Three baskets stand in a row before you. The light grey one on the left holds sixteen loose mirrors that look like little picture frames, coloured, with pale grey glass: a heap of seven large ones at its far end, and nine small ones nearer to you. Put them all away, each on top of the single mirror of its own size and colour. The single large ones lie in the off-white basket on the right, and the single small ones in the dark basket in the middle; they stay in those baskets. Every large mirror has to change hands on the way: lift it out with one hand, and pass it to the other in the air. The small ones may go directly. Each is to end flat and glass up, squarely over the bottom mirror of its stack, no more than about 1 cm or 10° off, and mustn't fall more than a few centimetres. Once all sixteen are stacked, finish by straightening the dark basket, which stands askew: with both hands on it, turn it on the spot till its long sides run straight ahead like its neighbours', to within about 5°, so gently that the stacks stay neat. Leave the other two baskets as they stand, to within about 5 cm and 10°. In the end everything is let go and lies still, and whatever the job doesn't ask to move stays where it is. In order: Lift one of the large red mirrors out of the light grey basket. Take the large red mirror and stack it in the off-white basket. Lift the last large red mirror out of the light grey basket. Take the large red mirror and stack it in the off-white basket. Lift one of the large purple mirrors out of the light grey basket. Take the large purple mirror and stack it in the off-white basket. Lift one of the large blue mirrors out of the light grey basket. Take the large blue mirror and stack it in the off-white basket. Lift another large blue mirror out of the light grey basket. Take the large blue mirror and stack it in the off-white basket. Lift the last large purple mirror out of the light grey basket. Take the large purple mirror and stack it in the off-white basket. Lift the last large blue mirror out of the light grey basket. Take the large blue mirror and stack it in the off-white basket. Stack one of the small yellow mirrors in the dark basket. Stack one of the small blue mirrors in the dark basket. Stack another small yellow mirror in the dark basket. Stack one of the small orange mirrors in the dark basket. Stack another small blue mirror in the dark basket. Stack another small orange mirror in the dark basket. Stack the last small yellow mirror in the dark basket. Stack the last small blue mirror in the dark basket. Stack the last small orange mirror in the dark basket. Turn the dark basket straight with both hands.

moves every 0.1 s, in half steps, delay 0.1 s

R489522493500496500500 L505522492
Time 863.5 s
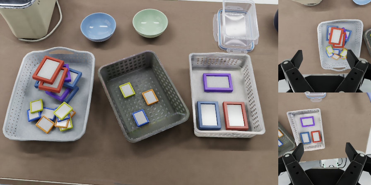C562 R597616374507600502599494486088e601580260 L407629394501600500599499490087e401582276

R481542485500494500500 L511542483500502502500
R468566476500486502500 L516566475502504502500
R461580465500480502500 L520580467506506504500
R461578457500476504500 L519578457506508506500
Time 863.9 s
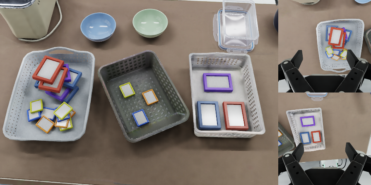C562 R594624374507600501599493490088e600580259 L409637394501600499599499488087e401582275

R458578449502474506500 L516576447509508507500
R458576447502474506500 L514574443509510507500
R460576445502474506500 L510574443509510509500
R458580445502474506500 L508576445509510509500
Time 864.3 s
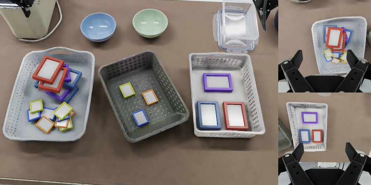C562 R588636370506600500600494503088e599579253 L413650389500600501599500485087e401580269

R458582447502472506500 L508578447511510509500
R458580449503474508500 L508576449511510509500
R458580449503474508500 L508576449511510509500
R458580451503474508500 L508576449511510509500
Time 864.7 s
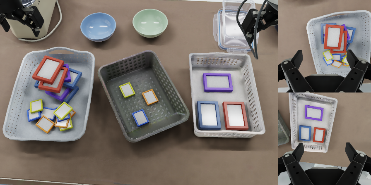C562 R583649365504600500599496516088e599578248 L416663384498600503598503480087e401580263

R458578451502472506500 L509574451511510509500
R458578451502472506500 L509574451511510509500
R459574453502474506500 L509570453511510509500
R463568457502476506500 L507564455511508507500
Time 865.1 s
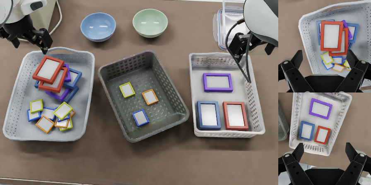C562 R577662360503600499596497529088e598578245 L419676379495600506597506475087e402579260

R469550462502482506500 L503546464509506507500
R476540468502486506500 L502534468508504505500
R478530472502490506500 L500524474508502505500
R480524473502492506500 L500518478508500505500
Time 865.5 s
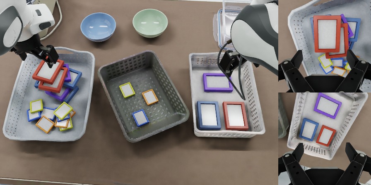C562 R573670357503600498593498536088e598578244 L420684375495600507596507472087e402579259

R482520475504494506500 L499514480508500505500
R482514479504494506500 L499510482506500506500
R484512479504494506500 L497506482506498506500
R485510481504496506500 L497504484506498506500
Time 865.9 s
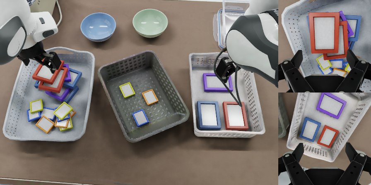C562 R572674355503600498593498538088e598578244 L421688373494600508595508471087e402579259

R487510481504496506500 L497504486508498505500
R487510481504496506500 L497506486508500503500
R489504481504496506500 L497500488506500504500
R489498483502496506500 L495496488506498504500
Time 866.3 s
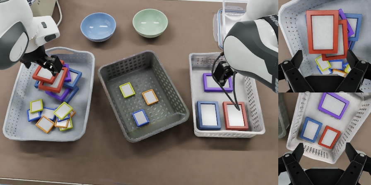C562 R571677355502600499592499539088e598578244 L422691372494599508595508471087e402579259

R491494485504498504500 L495490492506498504500
R493492486504498504500 L495488492506498504500
R493492488504498504500 L495488492506498504500
R495492488 L495488492506498504500
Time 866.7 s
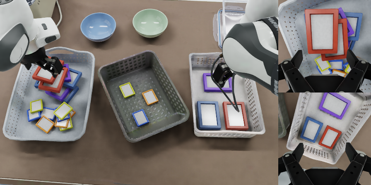C562 R570677354502600499592499539088e598578243 L422691372494599508595508471087e402579258

R495494488 L495488492506498504500
R497494490 L495490492
R500498494 L498494494
hold
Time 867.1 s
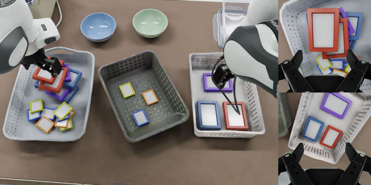C562 R570676352501600500592499540088e598578241 L421689371492599511596511472087e402579256

hold
R498502504 L500504504
R498502504 L500504506
R498502504 L500504506
R498502504 L500504506
R498502504 L500504506
R498502504 L500504506
R498502504 L500504506
R498502504 L499520512
R498502504 L497534518
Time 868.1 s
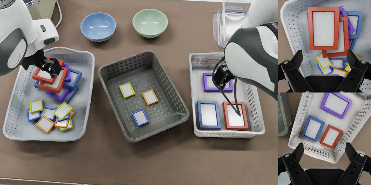C562 R570676352501600501592499540088e598578240 L421689371492599512596511472087e402579255

R498502504 L495544520
R498502504 L495536516
R498500506 L493534513
R498498506 L491526511498500498500
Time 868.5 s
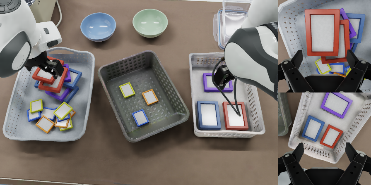C562 R570676352501600500592499540088e598578240 L422695373492599511595511472087e402579259

R498498504 L489522509
R500496504 L489520509
L488520507
L488522507
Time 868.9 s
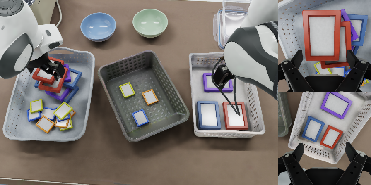C562 R569676353500600501592499540088e598578241 L422698374493599511596510472087e403580262

L486522505
L486518505
L486512503
L488506503
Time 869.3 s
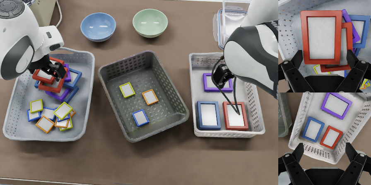C562 R569676353500600501592499540088e598578241 L421700374493599511596510472087e403580264

L488502503
L488502503
L488502503
L490502501
L492502501
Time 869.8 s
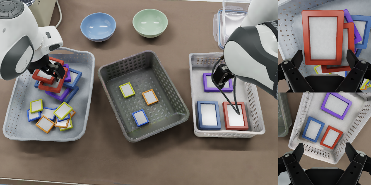C562 R569676353500600501592499540088e598578241 L420700374493599511596510473087e403580264

hold
hold
hold
hold
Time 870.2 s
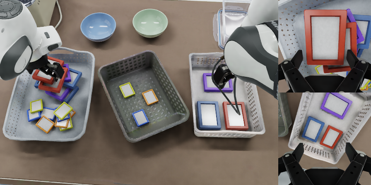C562 R570676353500600500592500540088e598578241 L420701374493599511596510473087e403580264

hold
L502500500500500500463
L502498500500500500463
L502498500500500500463
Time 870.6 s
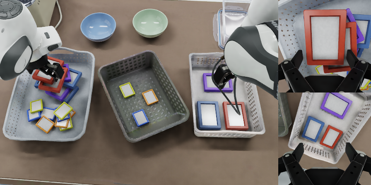C562 R570676353500600500592500540088e598578241 L420701374493599511595510472072e403580264

L502498500500500500478
L502498500500500500484
L502498500500500500484
R478502500500494502500 L506476500500506500484
R458504499502488502500 L512454499500510500490
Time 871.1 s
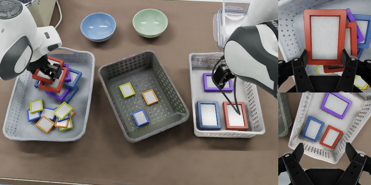C562 R569676353500600500592500540088e598578241 L420701374493599511595510471066e403580264

R440504498504474504500 L533436492500524498490
R426506497506464504500 L555420480500534496490
R440506500506470506500 L552432474498526496490
R440508504506468506500 L570442463497528492490
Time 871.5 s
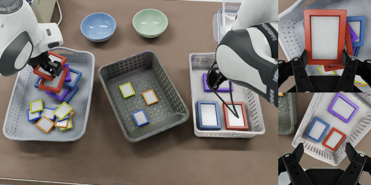C562 R562676352500600501585499553088e597578241 L424694376494599513590511459066e403579262

R438510504509464507500 L583454456497532490490
R450508506507472508500 L571466459497526492490
R442510504507470508500 L579474454495530492490
R438510502509464507500 L585478450495534492490
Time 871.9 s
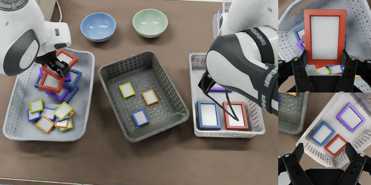C562 R556676352497600503575500566088e597578242 L433690373497599515583511445066e403579258

R448508504507472508500 L569480455495528492490
R442508502507468508500 L575480451495530490490
R438508502507464508500 L581480448495534490490
R448508504507472508500 L567482453495526490490
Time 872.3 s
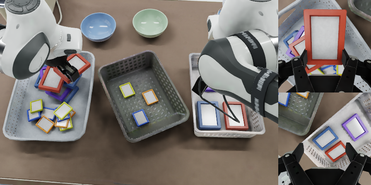C562 R549677352494600504563500578088e596578242 L443690370501599514572509432066e403579257

R440508504507468508500 L575480451495530492490
R436508503507464510500 L582480448495534490490
R446508504507472510500 L567480455495526492490
R440508504505468510500 L577480454495530490490
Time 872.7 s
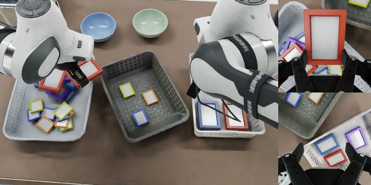C562 R542677352490599505549500587088e596578244 L453689366505599512560507421066e403579257

R436508503505464510500 L583478454495534490490
R446506504505472508500 L569478461495528490490
R440508504505470510500 L579478460495530490490
R434508503505464510500 L587478458493534490490
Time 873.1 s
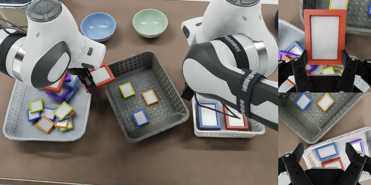C562 R535678351486599504534501594088e595578246 L462689362508599511547506412066e404579256

R444506504505472508500 L574480465493526492490
R440508504505468510500 L582484462491530493490
R434508503503464510500 L589486460491534493490
R444508504503472510500 L576490467489528493490
